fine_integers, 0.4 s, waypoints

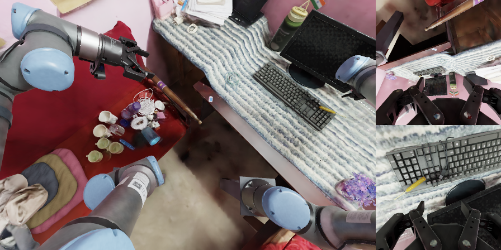R 501 -651 445, 25 0 -97, 82 54 21, 81. L 440 165 631, 24 -67 -70, 94 34 0, 88. Camera 89 -6 1074, 29 5 -95, 7 -100 -3
50060,-65058,44455,14059,25579,1755,8149,44017,16513,63123,14003,19886,-5826,8752

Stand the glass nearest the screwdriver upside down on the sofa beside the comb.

39693,-77166,42387,13414,25936,-1662,8194,44030,16520,63133,13999,19868,-5840,8727
